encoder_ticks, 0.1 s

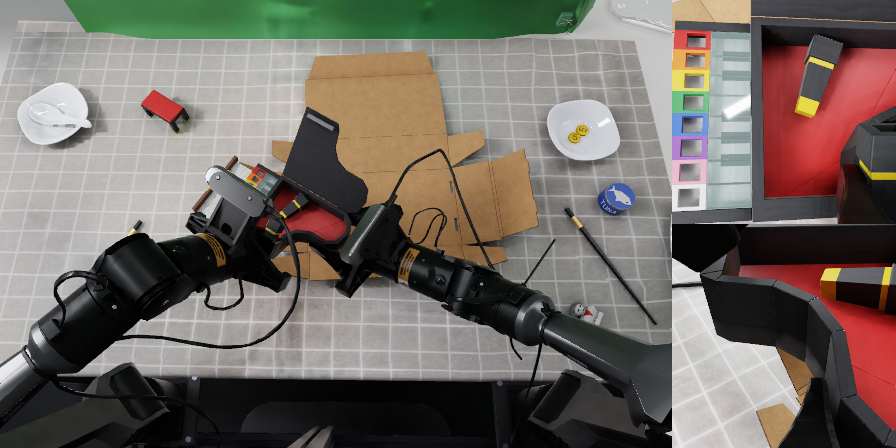R joints 47 80 -36 -32 -20 28, 235 25 172, 46 80 -39, 86 -52 -5, 55. L joints -48 61 -59 4 57 -14, 201 104 231, 42 -38 -83, -57 -82 8, 13. Camera 2 2 856, 34 2 -94, 2 -100 -2
2588,2961,1643,1687,1817,2362,55,1499,2746,1379,2088,2694,1889,13

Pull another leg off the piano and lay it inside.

2584,2953,1655,1683,1835,2308,40,1510,2794,1356,2122,2719,1850,0
